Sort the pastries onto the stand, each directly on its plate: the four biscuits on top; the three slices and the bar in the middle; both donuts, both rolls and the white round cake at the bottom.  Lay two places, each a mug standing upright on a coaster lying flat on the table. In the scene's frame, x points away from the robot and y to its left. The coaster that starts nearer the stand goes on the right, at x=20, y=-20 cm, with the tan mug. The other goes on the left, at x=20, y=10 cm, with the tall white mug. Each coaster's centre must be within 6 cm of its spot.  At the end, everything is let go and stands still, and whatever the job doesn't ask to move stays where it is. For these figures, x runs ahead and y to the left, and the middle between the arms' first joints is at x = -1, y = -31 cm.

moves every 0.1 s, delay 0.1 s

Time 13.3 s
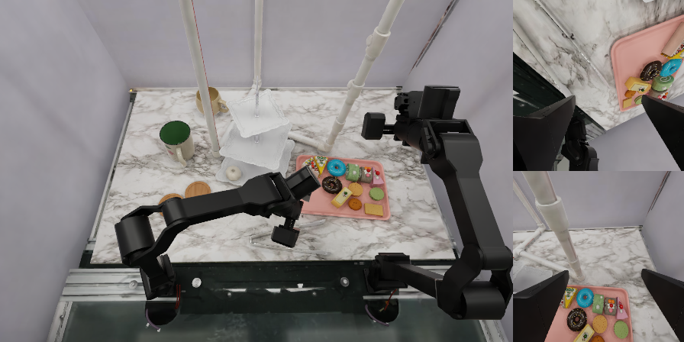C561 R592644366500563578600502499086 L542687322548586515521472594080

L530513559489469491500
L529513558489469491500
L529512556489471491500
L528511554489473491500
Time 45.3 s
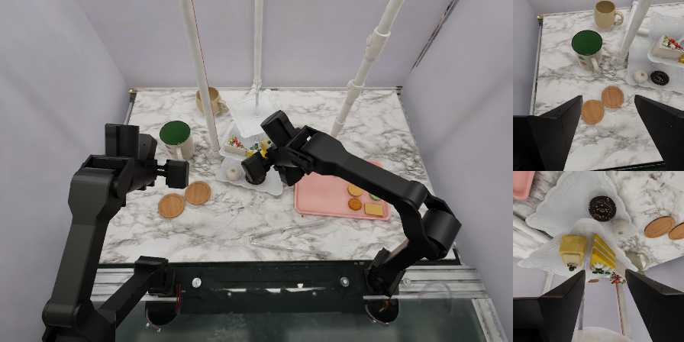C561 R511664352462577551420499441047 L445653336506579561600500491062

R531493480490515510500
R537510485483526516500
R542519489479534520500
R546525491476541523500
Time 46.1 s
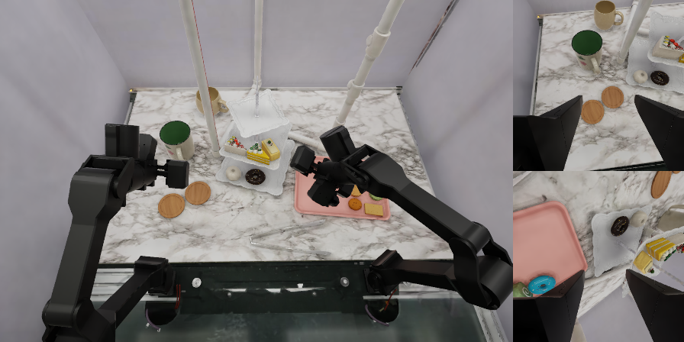C561 R546675343466583544426447542053 L445653336506579561600500491062

R543524492479546524500
R543522493481546524500
R542521492481547523500
R541521493483548523500
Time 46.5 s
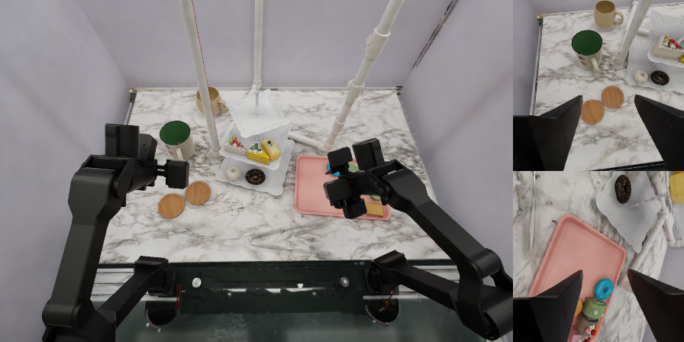C561 R564684339468584544488451586053 L445653336506579561600500491062

R540521493484548524500
R540521492485548524505
R539519492486548524505
R535517494489544522505
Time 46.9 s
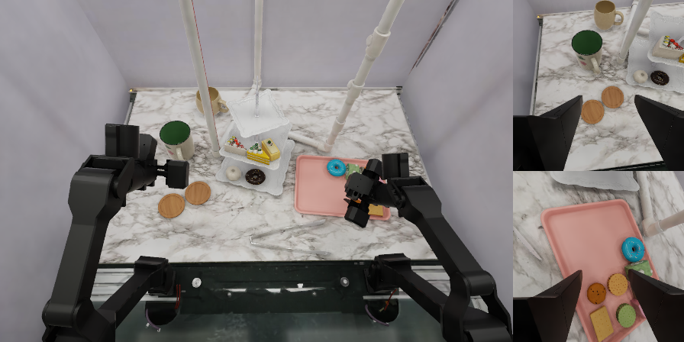C561 R580692335472584547560477577058 L445653336506579561600500491062

R530516494491539520500
R521511496494528514500
R514507497496519510500
R506503499499508504500
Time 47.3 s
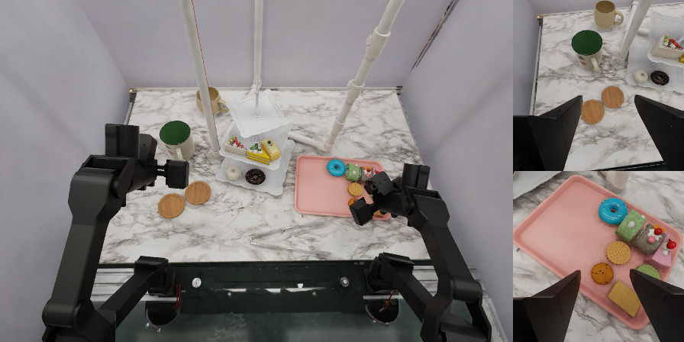C561 R589697334476583550589499545058 L445653336506579561600500491062

R502501499
hold
hold
hold
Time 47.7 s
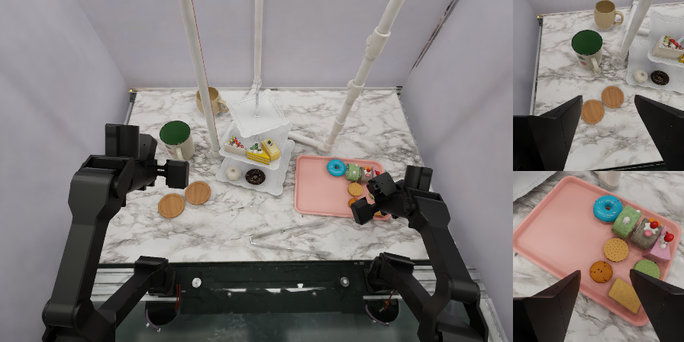C561 R589697333476583550590500543058 L445653336506579561600500491062

hold
R499509502
R497516505
R497525506
R497529506
R498528503
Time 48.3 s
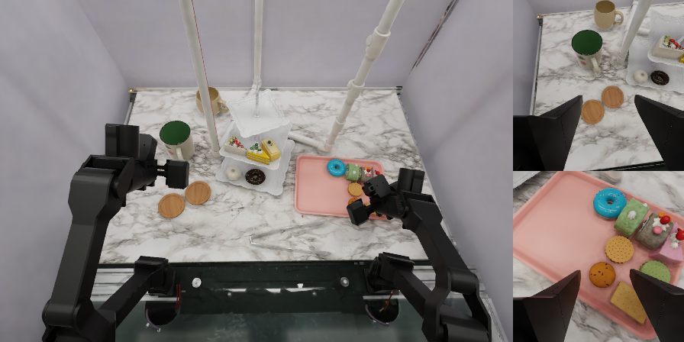C561 R588706335476583551590500544058 L445653336506579561600500491062

R499525501
R500517500
R500511500
R500504500500500500495
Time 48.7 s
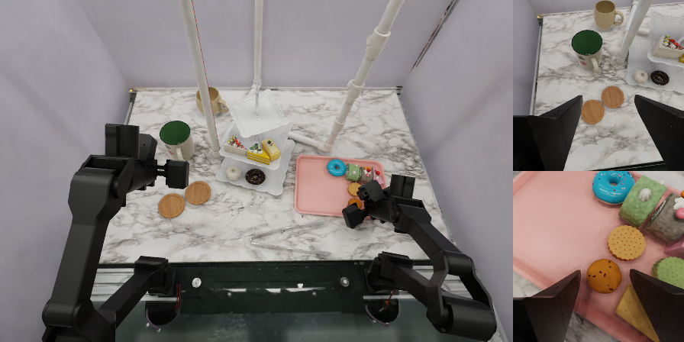C561 R588713335476583551590500544058 L445653336506579561600500491062

R500502500500500501495
R500500500500500501492
R501500500500500500492
R500500500500500499492
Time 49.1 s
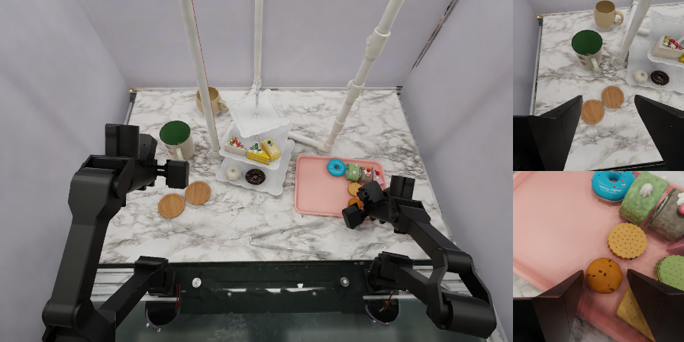C561 R588713335476583550590500543043 L445653336506579561600500491062

R500500501500500500492
R500500500500500500495
R501499501500500500495
R500500500500500500492
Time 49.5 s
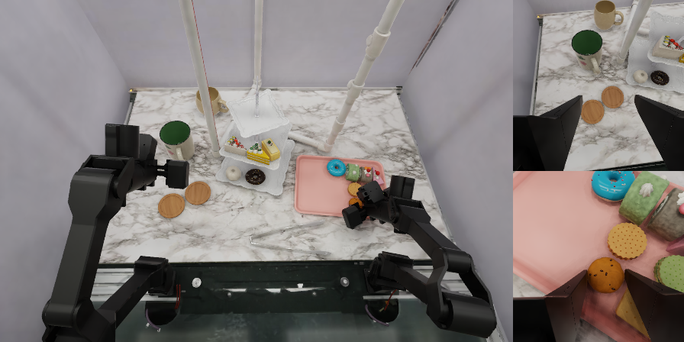C561 R588713335476583550590500543042 L445653336506579561600500491062

R500499501500500500495
R500501499499500500495
R500500500500500500495
R500501500500500500506
